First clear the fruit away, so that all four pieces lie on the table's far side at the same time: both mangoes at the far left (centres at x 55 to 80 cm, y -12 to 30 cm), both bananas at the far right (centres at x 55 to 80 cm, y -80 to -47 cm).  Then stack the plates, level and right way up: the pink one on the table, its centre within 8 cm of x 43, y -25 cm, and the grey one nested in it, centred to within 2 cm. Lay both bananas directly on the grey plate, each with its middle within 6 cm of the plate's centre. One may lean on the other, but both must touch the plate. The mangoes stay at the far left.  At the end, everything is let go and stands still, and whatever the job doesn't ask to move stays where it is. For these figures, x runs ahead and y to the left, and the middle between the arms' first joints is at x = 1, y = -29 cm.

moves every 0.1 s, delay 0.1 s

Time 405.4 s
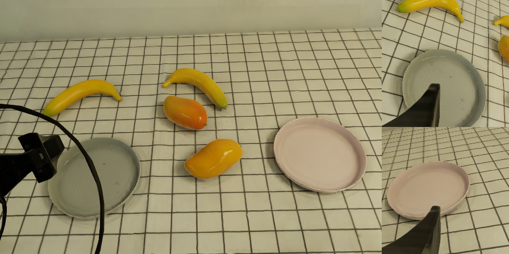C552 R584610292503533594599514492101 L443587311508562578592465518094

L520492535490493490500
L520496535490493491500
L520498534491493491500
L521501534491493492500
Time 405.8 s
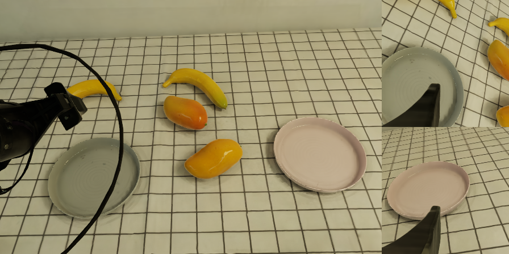C552 R584610292503533594599514492101 L449587323509570570586459530094

L522502533492493492500
L523505532492492493500
L524508531492492494500
L524510530492492494500
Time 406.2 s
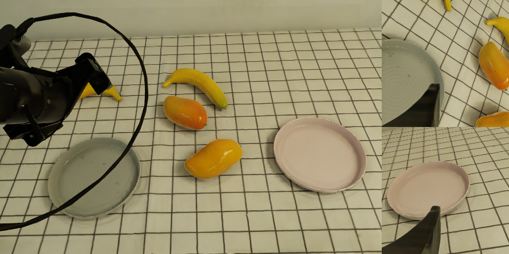C552 R584610292503533594599514492101 L457589334509576564579455542094

L524512530492492495500
L525514528492492495500
L525515527493492496500
L525517525493492496500
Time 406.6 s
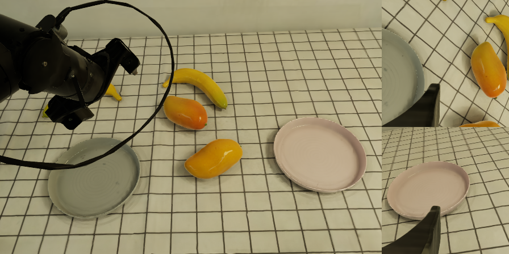C552 R584610292503533594599514492101 L465594344508581558572455553094

L525518524493492496500
L525520522494492497500
L525521521494492497500
L525523519494492497500
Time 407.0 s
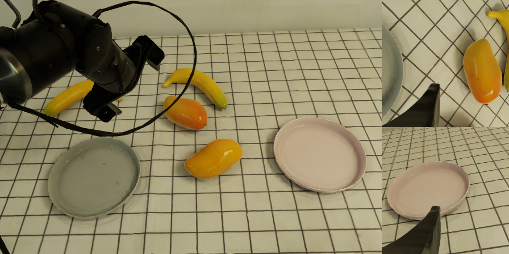C552 R584610292503533594599514492101 L473602352507585552565457562094

L525524518494492498500
L525525516494492498500
L523525514495493498500
L516517509497495499500
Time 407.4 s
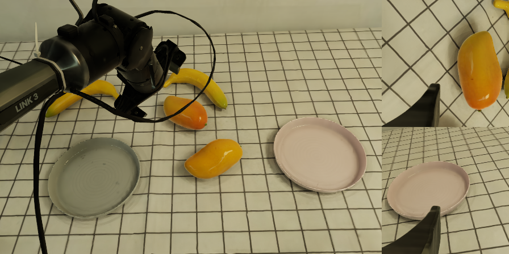C552 R584610292503533594599514492101 L480610357505588547559459570094

L514514507497495499500
L512513507498495500500
L512512506498496500500
L510511504498497500500
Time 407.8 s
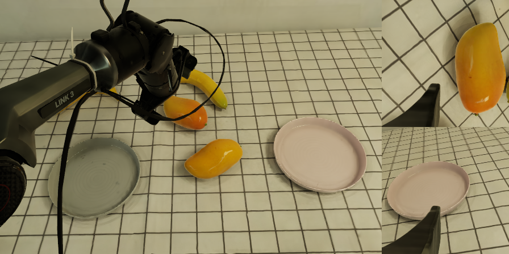C552 R584610292503533594599514492101 L485616360504590544554461574094

L508509503498497500500
L507507503
L507506502
L506505502499498500500
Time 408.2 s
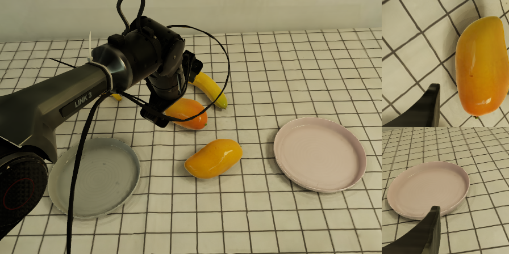C552 R584610292503533594599514492101 L488620361503590542552462577094

L506505502
L506505502499498501500
L505503501
L503501500
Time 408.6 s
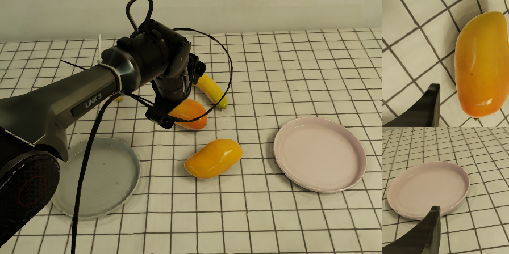C552 R584610292503533594599514492101 L489622362502591542550463578094

hold
hold
hold
hold
hold
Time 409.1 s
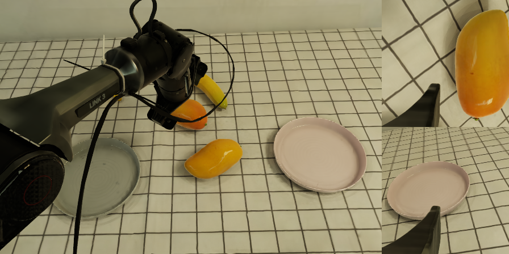C552 R584610292503533594599514492101 L489622362502591541550463578094

hold
hold
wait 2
L502508505
L503516509
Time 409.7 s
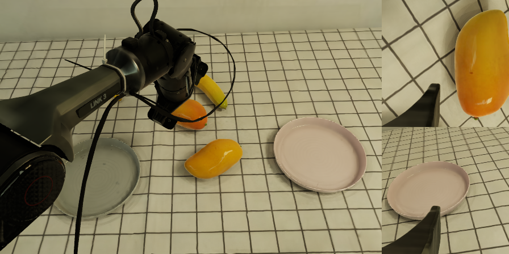C552 R584610292503533594599514492101 L490622362501591541550464578094

L504524512501499499500
L505526515
L504525516
L503523516
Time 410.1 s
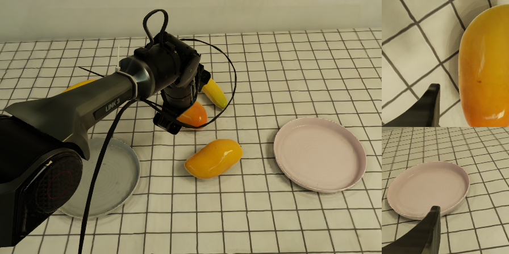C552 R584610292503533594599514492101 L491630365501591541550465579094

L502519514
L501516513
L500509510
L498503507
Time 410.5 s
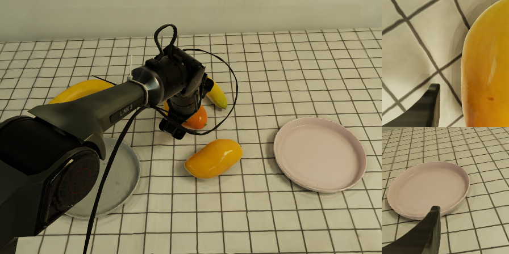C552 R584610292503533594599514492101 L493638367501591541551465579094

L498499506
L498497505
L498498505
L498498505
L498498504502499499460
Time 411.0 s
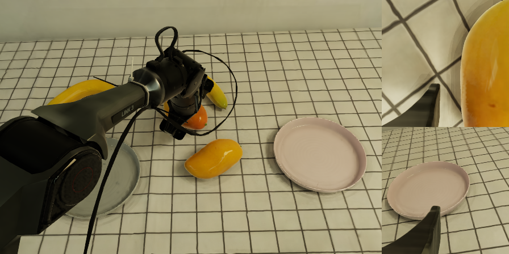C552 R584610292503533594599514492101 L493638368501591541550464579093

L499498503501500499460
L500498501501500500460
L500499499500500500460
L500492499500500500460
